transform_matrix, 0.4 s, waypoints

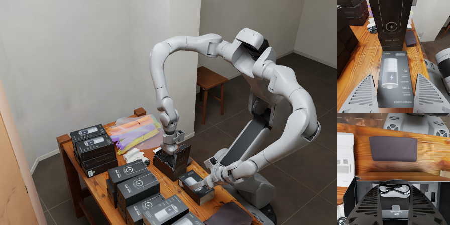R 381 -139 30, 0 0 -100, -11 99 0, 82. L 363 110 96, 2 -66 -75, -100 -4 0, 113. Base. Head 0 49. Camera 1180 1017 1353, -47 -68 -56, -83 56 0
right matrix: -0.993 -0.114 0.000 0.381 -0.114 0.993 0.004 -0.139 -0.001 0.004 -1.000 0.030; gripper: 0.082
left matrix: 0.027 -0.999 0.025 0.363 -0.747 -0.037 -0.664 0.110 0.664 0.000 -0.748 0.096; gripper: 0.113
base: 0.000 0.000 0.000
head: 0.000 0.859

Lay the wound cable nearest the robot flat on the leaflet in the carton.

right matrix: -0.993 -0.114 0.002 0.382 -0.114 0.993 0.005 -0.139 -0.002 0.004 -1.000 0.025; gripper: 0.097
left matrix: 0.027 -0.999 0.024 0.363 -0.747 -0.036 -0.664 0.110 0.664 0.000 -0.748 0.096; gripper: 0.114
base: 0.000 0.000 0.001
